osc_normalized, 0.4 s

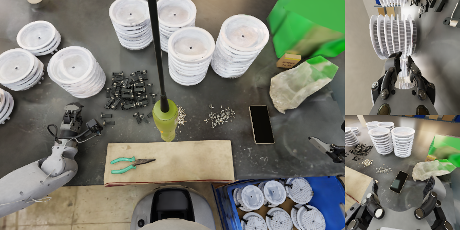R 352 -442 242, 89 37 -28, 39 -92 3, 121. L 513 383 59, 100 -4 -9, -9 0 -100, 14. Camera 246 -2 693, 32 -1 -95, -3 -100 0

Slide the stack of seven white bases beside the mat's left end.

[0.000, 0.000, 0.000, 0.000, 0.000, 0.000, -1.00, 0.054, 0.002, -0.019, -0.002, 0.000, 0.005, 0.78]
